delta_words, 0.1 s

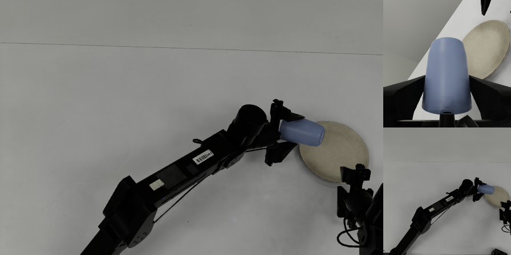R 380 816 333, -1 56 83, -7 -82 56, 56. L 277 773 450, 91 27 31, -5 82 -57, 67. Camera 883, 1 86 51, 100 -1 0

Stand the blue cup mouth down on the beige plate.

R left 21 up 20 away 16 tipaway 8 ccw 6 tipright 2 open 16 L close 40
